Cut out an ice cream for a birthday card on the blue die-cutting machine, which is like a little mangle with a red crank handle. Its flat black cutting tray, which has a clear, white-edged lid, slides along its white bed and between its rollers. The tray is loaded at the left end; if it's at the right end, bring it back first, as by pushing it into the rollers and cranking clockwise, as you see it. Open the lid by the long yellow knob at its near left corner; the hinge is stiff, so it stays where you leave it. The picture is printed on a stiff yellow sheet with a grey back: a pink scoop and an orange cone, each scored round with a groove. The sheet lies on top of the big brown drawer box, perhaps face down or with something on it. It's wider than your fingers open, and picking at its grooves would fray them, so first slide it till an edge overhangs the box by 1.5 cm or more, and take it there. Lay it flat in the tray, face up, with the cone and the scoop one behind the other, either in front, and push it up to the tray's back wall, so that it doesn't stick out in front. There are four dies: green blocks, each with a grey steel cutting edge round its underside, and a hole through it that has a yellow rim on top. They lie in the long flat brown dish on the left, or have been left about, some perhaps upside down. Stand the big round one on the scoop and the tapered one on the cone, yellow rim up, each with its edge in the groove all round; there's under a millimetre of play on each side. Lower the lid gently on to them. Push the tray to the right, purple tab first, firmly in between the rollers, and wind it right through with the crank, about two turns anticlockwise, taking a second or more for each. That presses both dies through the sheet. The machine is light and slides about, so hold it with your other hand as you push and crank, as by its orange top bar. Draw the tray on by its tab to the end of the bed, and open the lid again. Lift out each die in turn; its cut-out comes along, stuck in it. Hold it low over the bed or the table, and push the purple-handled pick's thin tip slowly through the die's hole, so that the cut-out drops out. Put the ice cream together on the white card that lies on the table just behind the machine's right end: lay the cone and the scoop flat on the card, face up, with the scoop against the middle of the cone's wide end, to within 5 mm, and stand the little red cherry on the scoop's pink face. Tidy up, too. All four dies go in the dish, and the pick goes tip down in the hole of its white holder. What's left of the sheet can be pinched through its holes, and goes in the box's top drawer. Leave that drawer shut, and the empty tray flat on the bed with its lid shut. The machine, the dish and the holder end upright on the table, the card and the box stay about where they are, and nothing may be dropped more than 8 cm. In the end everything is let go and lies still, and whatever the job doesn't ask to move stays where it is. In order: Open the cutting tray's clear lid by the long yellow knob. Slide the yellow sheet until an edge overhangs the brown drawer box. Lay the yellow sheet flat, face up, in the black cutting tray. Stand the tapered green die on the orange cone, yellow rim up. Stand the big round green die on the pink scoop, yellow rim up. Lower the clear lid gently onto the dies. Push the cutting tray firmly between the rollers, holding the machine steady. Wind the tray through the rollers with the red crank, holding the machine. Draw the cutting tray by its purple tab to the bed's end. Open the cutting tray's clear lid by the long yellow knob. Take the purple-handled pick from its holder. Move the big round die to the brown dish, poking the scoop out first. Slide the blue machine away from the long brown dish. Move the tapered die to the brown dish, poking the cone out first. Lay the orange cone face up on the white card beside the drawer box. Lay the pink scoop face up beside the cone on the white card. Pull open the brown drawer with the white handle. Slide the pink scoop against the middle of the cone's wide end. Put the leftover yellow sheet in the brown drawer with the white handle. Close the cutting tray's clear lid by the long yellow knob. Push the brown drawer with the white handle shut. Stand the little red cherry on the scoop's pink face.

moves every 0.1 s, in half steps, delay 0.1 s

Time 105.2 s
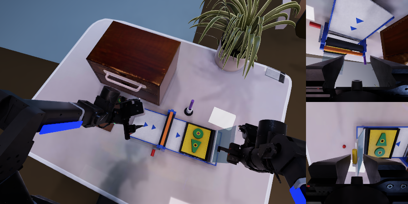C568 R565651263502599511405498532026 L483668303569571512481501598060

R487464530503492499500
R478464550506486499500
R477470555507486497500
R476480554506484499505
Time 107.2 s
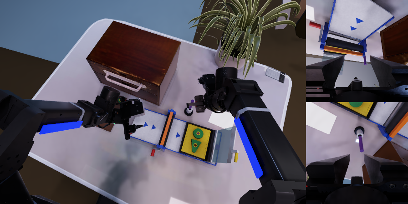C568 R544655313495595532401498490030 L483668303569571512481501598060

R487532547507490497500
R485540548507488497500
R486532534504490498500
R491524528506492499500
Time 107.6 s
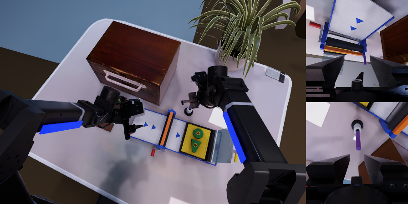C568 R541662321493594534401499484030 L483668303569571512481501598060

R495520525506494499500
R495520521504494498500
R496518517
R498508511
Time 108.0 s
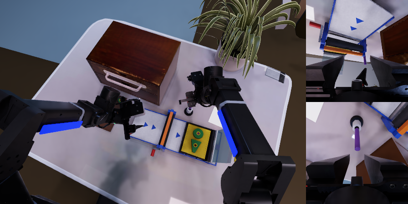C568 R539667325492593536402499480030 L483668303569571512481501598060

R500506507
R501510506
R502514504
R502514504
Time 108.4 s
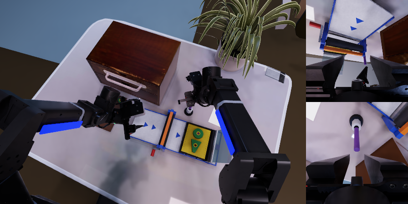C568 R539669326492593537402500480030 L483668303569571512481501598060

R502516501
R503514499
R503508499
R503504499
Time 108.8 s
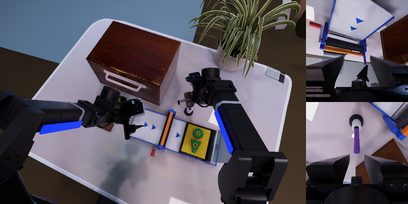C568 R539671326492593537402500480030 L483668303569571512481501598060

R503504499
R503504499
R504504498
hold
hold
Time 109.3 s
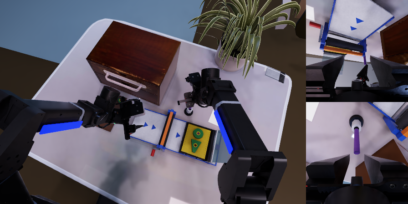C568 R539671326492593537402500479030 L483668303569571512481501598060

hold
R501514498
R500528500
R500534500
R500534500
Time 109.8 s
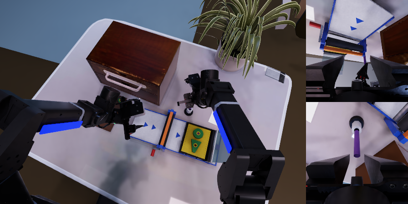C568 R539675326492593536402500479030 L483668303569571512481501598060

R499522502
R501514503
R502508501
R500506500
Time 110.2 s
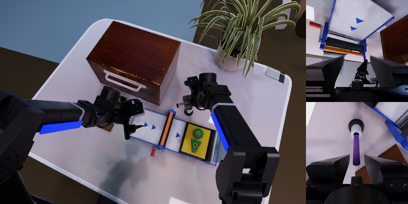C568 R538678326492593537402500479030 L483668303569571512481501598060

hold
R501502498
R501502498500500500492
R500500500500500500492
